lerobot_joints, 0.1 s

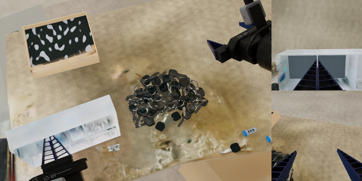R joints -23 -38 -10 -104 -47 67 -96, 538 -313 125, 78 23 -58, 27 -96 -1, 103. L joints -12 40 -65 -113 -87 81 -15, 392 174 146, 97 9 24, 9 -100 0, 2. Camera 158 36 854, 36 -10 -93, -27 -96 0
{"right_j1.pos": -23.0, "right_j2.pos": -38.2, "right_j3.pos": -9.6, "right_j4.pos": -104.5, "right_j5.pos": -46.5, "right_j6.pos": 67.0, "right_j7.pos": -96.0, "right_grip.pos": 100, "left_j1.pos": -12.4, "left_j2.pos": 40.3, "left_j3.pos": -65.5, "left_j4.pos": -113.4, "left_j5.pos": -86.8, "left_j6.pos": 80.5, "left_j7.pos": -15.5, "left_grip.pos": 2}

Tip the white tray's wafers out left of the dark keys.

{"right_j1.pos": -23.0, "right_j2.pos": -38.2, "right_j3.pos": -9.6, "right_j4.pos": -104.5, "right_j5.pos": -46.5, "right_j6.pos": 67.0, "right_j7.pos": -96.0, "right_grip.pos": 100, "left_j1.pos": -12.1, "left_j2.pos": 38.5, "left_j3.pos": -67.1, "left_j4.pos": -108.8, "left_j5.pos": -92.5, "left_j6.pos": 83.3, "left_j7.pos": -18.8, "left_grip.pos": 0}
